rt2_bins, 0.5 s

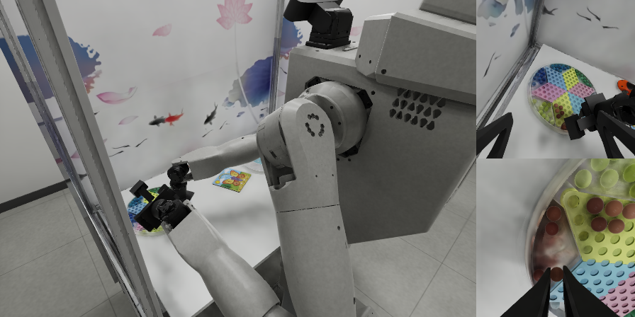R 487 264 37, 8 7 -99, 82 57 10, 13. L 386 403 230, 89 4 -46, 21 -92 34, 89. Camera -262 582 830, 63 -54 -56, -65 -76 0

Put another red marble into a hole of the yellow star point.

0 140 157 139 137 134 141 228 128 128 128 128 128 128 1
